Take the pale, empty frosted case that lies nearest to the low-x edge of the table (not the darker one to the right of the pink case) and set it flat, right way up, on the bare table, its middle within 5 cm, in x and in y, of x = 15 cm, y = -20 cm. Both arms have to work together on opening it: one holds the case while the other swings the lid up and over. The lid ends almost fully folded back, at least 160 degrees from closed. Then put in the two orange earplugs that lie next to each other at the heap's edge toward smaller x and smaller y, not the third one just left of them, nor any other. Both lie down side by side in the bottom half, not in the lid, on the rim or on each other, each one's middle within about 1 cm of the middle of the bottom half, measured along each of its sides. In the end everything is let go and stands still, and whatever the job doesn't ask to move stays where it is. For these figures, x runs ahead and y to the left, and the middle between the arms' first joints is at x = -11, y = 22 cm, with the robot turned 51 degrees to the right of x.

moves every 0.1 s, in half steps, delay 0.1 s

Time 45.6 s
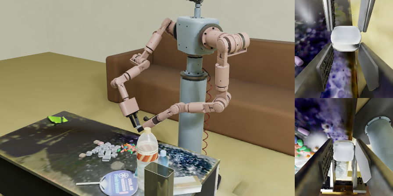C520 R482719704537588470557504582035e496626780 L487723700435563544557501582034e602652634

hold
hold
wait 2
R501490498
R500480500
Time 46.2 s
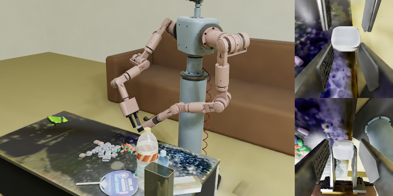C520 R482718704537588470557504582043e496626780 L487723700436563544557501582034e602652634

R501476498
R501476496
R509482493504500508460
R514488490507500515460
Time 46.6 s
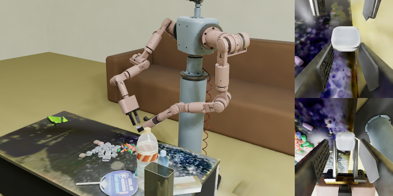C520 R482713703536588470558504581030e496627781 L487723700436563544557501582034e602652634

R518492489507498517482
R521492488507498517500
R524492487506498513500
R524492485505498510500
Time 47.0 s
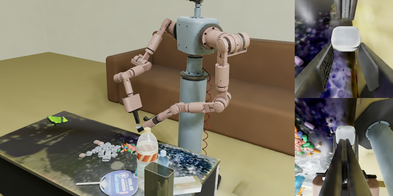C520 R485712702525593475558506581000e500630783 L487723700436563544557501582034e602652634

R524494485502498505500
R525496483
R517506489
R508516494
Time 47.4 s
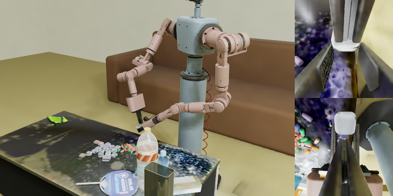C520 R489711699522595477557507582000e502631781 L487723700436563544557501582034e602652634

R505520498
R504520499
R503516499
R500516500
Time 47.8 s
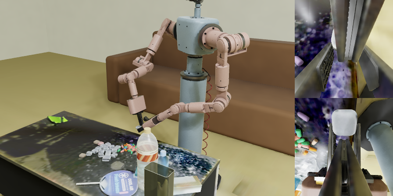C520 R490714698523595477557507582000e503631780 L487723700436563544557501582034e602652634

R495508502
R491500507
R486494510
R484492509
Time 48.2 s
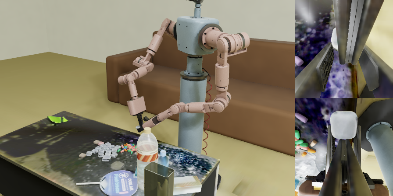C520 R490716698523594477557506582000e503631780 L487723700436563544557501582034e602652634

R481492512
R478492516
R475492517
R475496517
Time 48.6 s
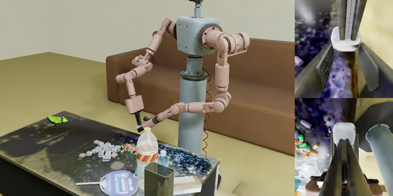C520 R486714701523595477557507582000e501630782 L487723700436563544557501582034e602652634

R483498511
R484502509
R481508512497500497500
R483508513496500494500
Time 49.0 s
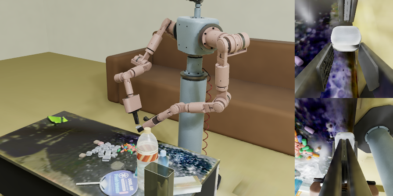C520 R482714703523594476556507582000e499630783 L487723700436563544557501582034e602652634

R485514512
R486518510
R489514507
R495514502
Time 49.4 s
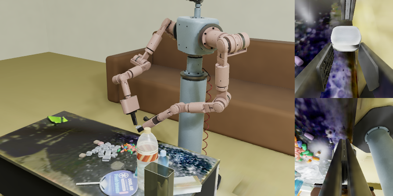C520 R479717706525594475557507582000e498629784 L487723700436563544557501582034e602652634

R497518501
R500520500
R501520498
R501512498
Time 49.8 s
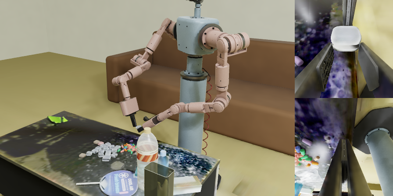C520 R478721707525594475557506582000e498629783 L487723700436563544557501582034e602652634

R501506498
R500492500
R497480501
R494484504504500506540
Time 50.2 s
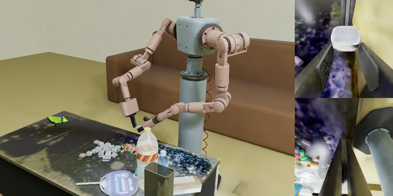C520 R478721706525594475557507582000e498629783 L487723700435563544557501582034e602652634

R492492504506500506540
R492498506506500506529
R492498506506500506508
R494500504504500506500
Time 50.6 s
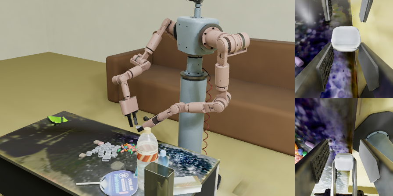C520 R477719708521595479557506582045e497628783 L487723700435562544557501582034e602652634

R497500501507500511500
R500502500512500515500
R503504497507498509500
R503504497
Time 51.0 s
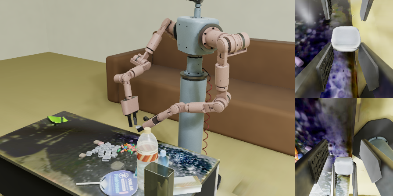C520 R476719708514598484557505582046e498629782 L487723700435562544557501582034e602652634

R503504499
R500504500
R500504500
R500504500
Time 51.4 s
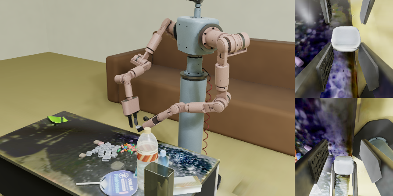C520 R477720708513598485557505582046e499628781 L487723700435562544557501582034e602652634

R503506499
R503506499
R500504500
R500504500
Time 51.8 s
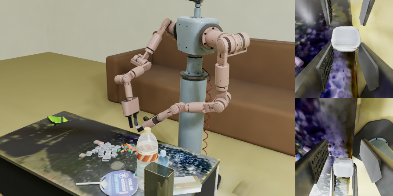C520 R476721708513598485557505582046e499628781 L487723700435562544557501582034e602652634

R501506498
R501506498
hold
R500500500500500500481
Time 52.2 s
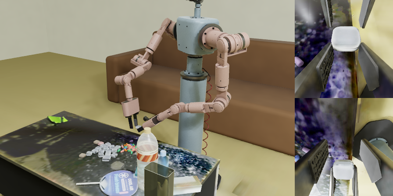C520 R476722708513598485557505582046e499628781 L487723700435562544557501582034e602652634

R500500500500500500481
R500500500500500500493
hold
hold
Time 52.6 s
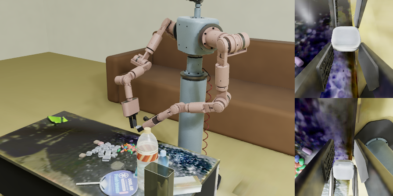C520 R476722708513598485557505582028e499628781 L487723700435562544557501582034e602652634

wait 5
R500496500500500500518
R500492500500500500518
R503488499500500500507
R503484497
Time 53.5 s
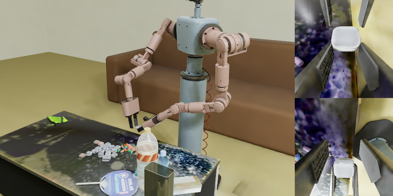C520 R477721707513598485557505582045e499628781 L487723700435562544557501582034e602652634

R506488496502500501500
R508494496
R508496494501500503500
R508496494
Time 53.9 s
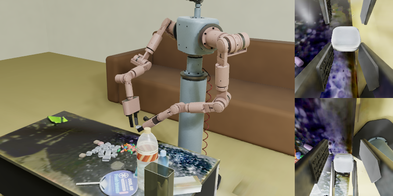C520 R477719707513598486557505582045e499628780 L487723700435562544557501582034e602652634

R507498498
R505498498502500501500
R505498498
R506498496501498503500
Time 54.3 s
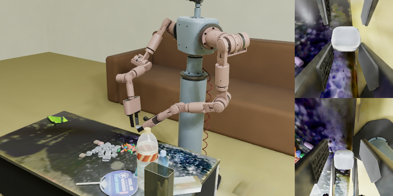C520 R479718706512598486557505582045e500629780 L487723700435562544557501582034e602652634

R505498498
R506498496
R505498498502500501500
R505498498
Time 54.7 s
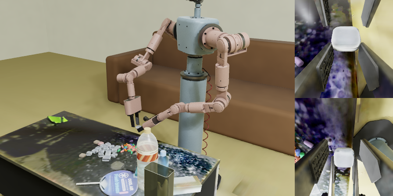C520 R480718706511599487556505582045e500629779 L487723700435562544557501582034e602652634

R503498497
R503500499
R504502499
R505502498
R503502497501500503500
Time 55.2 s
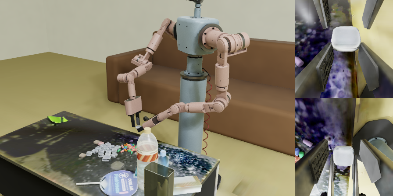C520 R480718705510599488556504583045e501629779 L487723700435563544557501582034e602652634

R503502497
R505502498e494494500
R505502498e491494501
hold
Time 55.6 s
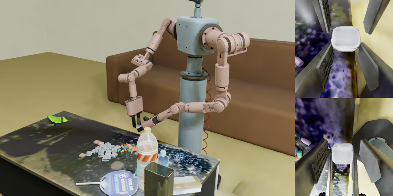C520 R482718704510599488556504583045e501628778 L487723700435563544557501582034e602652634

hold
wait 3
R503502499
R503502497
R501502496
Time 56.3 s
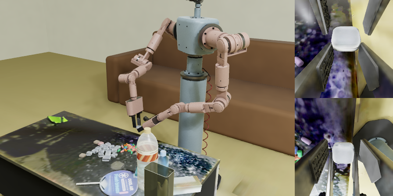C520 R482719704509599488556504583045e500628778 L487723700435563544557501582034e602652634

R501500498500500500495
R502500501500500500495
R500500500500500500493
R500500500500500500493
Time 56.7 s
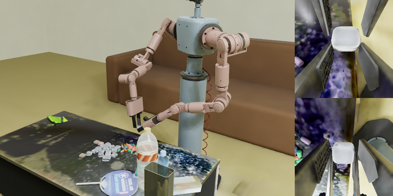C520 R482719704510599488556504583039e501628778 L487723700435563544557501582034e602652634

R500500500500500500493
R500500500500500500493
R500500500500500500493
R500500500500500500495
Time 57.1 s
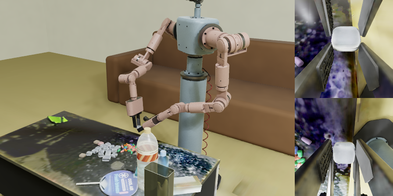C520 R482719704509599488556505583034e501628778 L487723700435562544557501582034e602652634

R500500500500500500495
R499500502502500501506
R499500502
hold
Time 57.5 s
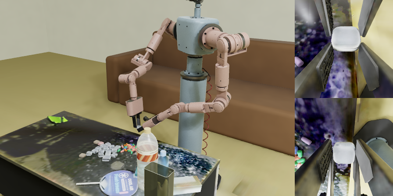C520 R482719704509599488556504583034e501628778 L487723700435562544557501582034e602652634

hold
hold
R500500500494500492500
R500500500490500486500
R500498500488500481500
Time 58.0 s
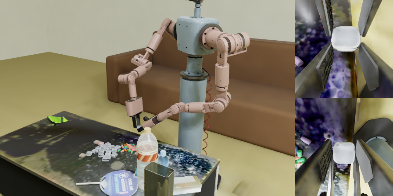C520 R482719704512598487556504583034e500628778 L487723701435563544556501583034e602652634

R499498502484502478500
R497496501481502474500
R497496501482502473500
R497498501484500473500
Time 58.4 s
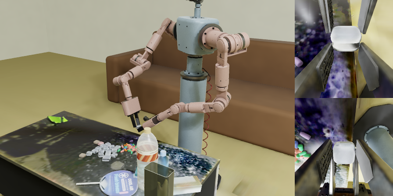C520 R482719704528593476557504582034e497627781 L487723701435562544557500582034e602652634

R497496501483502475500
R498496499486502478500
R498496499489502483500
R497496497494502492500
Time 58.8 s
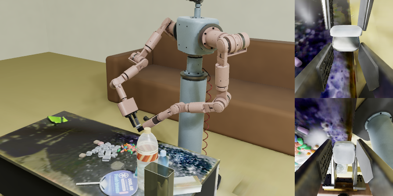C520 R482718705543584466558504582034e492622779 L487723701435562544557500582034e602652634

Re493488491
hold
hold
hold
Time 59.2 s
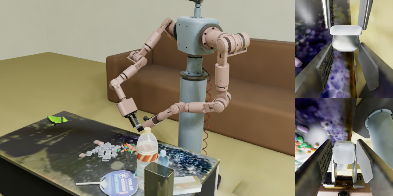C520 R481718705545582465558504582034e491620777 L487723701435562544557500582034e602652634

hold
R501500498498500499514
R501498498498500499510
hold
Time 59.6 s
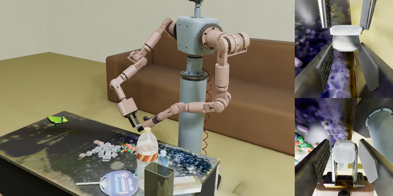C520 R482718704545582464558504581043e490620777 L487723701435562544557500582034e602652634

hold
hold
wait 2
R500490500
R500480500
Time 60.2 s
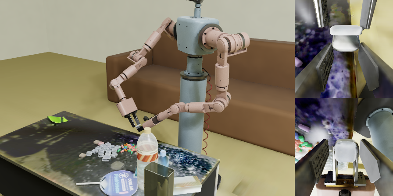C520 R481717704545582464558504581044e491620778 L487723701435562544557500582034e602652634

R500476500
R499476502
R505484498506500508460
R510492495510500514460
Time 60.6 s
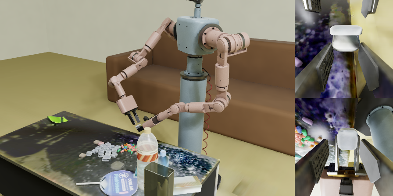C520 R481712703544582464558504581032e492623781 L487723701435562544557500582034e602652634

R515496494509498518480
R513494492509498518500
R515496493509498518500
R515496493509498518500
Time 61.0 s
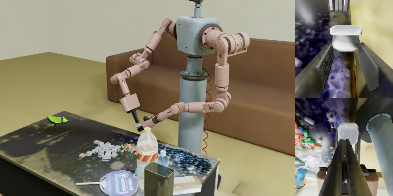C520 R484710702534589470558505581000e495627783 L487723701435562544557500582034e602652634

R510496495505498510500
R508496494504498508500
R508496494506500508500
R510498495506500508500
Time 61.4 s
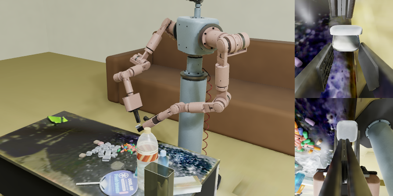C520 R485710701526593474558506582000e497629784 L487723701435562544557500582034e602652634

R509498493504500508500
R508498494
R510500495
R508500494
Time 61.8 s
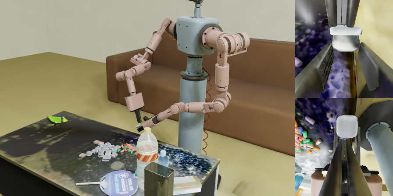C520 R487709700523595476557507582000e499629783 L487723701435562544557500582034e602652634

R508500496
R506500496
R506500496501498503500
R506500496
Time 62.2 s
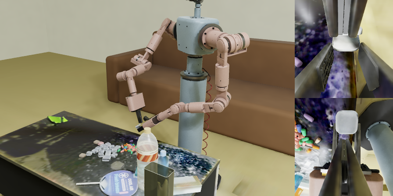C520 R489710699522595477557507582000e499629782 L487723701435562544557500582034e602652634

R503502497
R503504499
R503504499
R503506499
